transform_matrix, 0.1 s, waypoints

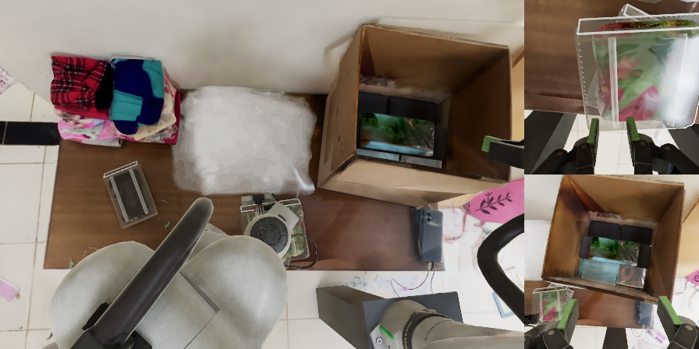R 352 -362 587, 48 2 -88, -2 -100 -3, 90. L 237 28 133, -2 0 -100, 6 -100 0, 36. Camera 212 78 1129, 21 -7 -98, -9 -100 5
right matrix: 0.877 -0.021 0.480 0.352 -0.034 -0.999 0.019 -0.362 0.479 -0.033 -0.877 0.587; gripper: 0.090
left matrix: 0.998 0.062 -0.015 0.237 0.062 -0.998 0.000 0.028 -0.015 -0.001 -1.000 0.133; gripper: 0.036

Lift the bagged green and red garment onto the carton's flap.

left matrix: 0.998 0.059 -0.016 0.237 0.059 -0.998 -0.012 0.026 -0.017 0.011 -1.000 0.128
